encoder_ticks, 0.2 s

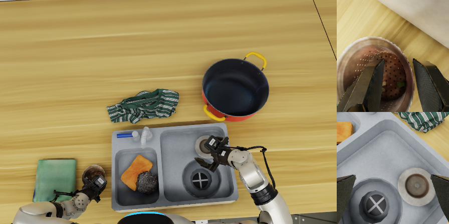R joints -13 -69 0 -27 53 60 35, 275 -162 200, 45 54 -71, 77 -64 -1, 79. L joints -53 80 -127 -12 -53 -16 24, 221 210 42, 59 -27 -76, -68 -67 -29, 28. Camera 30 -37 1081, 40 -1 -92, -5 -100 -1
1903,1265,2050,1736,2652,2728,2448,79,1446,2957,608,1912,1447,1865,2323,28

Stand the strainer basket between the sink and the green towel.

1903,1265,2050,1736,2652,2728,2448,80,1382,3071,593,1816,1451,1892,2266,70
